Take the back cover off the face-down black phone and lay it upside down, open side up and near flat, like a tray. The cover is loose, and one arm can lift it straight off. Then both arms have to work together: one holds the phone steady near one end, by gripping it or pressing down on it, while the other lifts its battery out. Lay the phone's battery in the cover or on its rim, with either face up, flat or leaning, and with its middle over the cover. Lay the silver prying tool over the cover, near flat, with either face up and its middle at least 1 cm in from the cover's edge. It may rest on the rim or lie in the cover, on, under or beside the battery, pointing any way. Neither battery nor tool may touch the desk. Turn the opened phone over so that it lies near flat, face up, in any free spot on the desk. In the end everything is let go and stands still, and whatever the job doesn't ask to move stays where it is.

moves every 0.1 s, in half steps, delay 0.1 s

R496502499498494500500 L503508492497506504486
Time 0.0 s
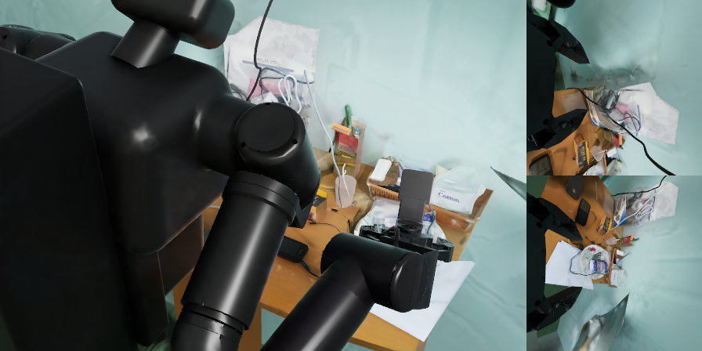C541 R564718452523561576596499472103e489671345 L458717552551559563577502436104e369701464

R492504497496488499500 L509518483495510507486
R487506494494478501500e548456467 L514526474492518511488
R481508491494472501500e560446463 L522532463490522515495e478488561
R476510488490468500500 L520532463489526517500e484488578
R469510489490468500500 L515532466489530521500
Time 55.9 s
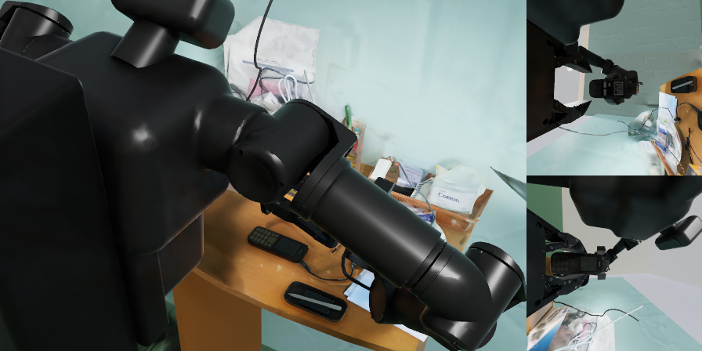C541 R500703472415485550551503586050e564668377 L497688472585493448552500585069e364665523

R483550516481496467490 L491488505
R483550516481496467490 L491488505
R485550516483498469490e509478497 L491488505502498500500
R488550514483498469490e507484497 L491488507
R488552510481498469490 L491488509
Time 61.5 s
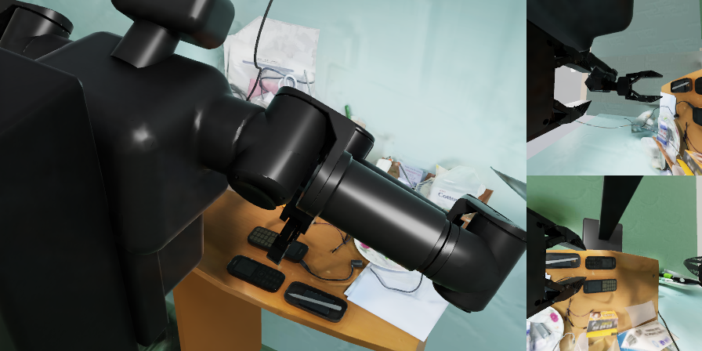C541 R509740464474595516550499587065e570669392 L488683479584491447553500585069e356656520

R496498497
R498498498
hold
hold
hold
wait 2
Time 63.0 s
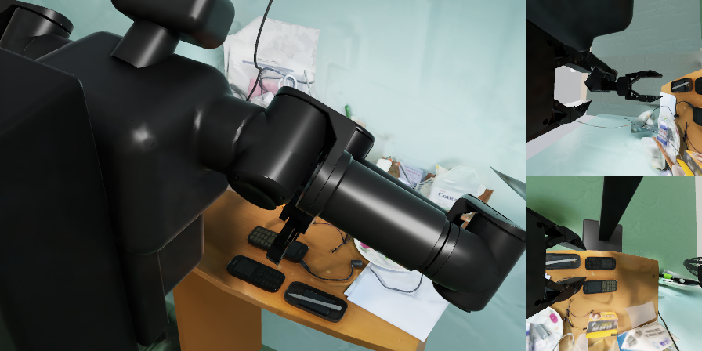C541 R509739463473595515550500587065e570669393 L488683479584491447553500585069e356656520

done
